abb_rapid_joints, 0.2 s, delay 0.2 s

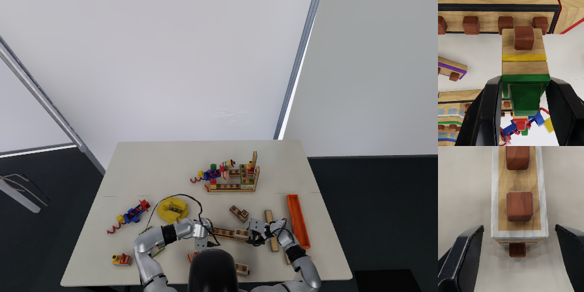R joints -34 -66 31 7 30 12 64, 278 -152 46, 14 70 -70, 98 -21 -1, 52. L joints -89 47 -75 -10 38 -24 -68, 314 32 100, 48 -10 -87, 20 98 0, 31. Camera -64 -9 1015, 67 -3 -74, -4 -100 0
T_ROB_R: MoveAbsJ [-33.5,-66.2,31.0,7.2,30.4,11.5,63.9], vmax, fine, tool0;
T_ROB_R: g_MoveTo 51.9;
T_ROB_L: MoveAbsJ [-89.2,47.4,-75.4,-10.1,38.3,-24.2,-68.4], vmax, fine, tool0;
T_ROB_L: g_MoveTo 30.8;

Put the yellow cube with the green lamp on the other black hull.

T_ROB_R: g_MoveTo 52.1;
T_ROB_L: MoveAbsJ [-88.1,50.4,-76.6,-9.8,39.8,-27.2,-65.7], vmax, fine, tool0;
T_ROB_L: g_MoveTo 18.4;
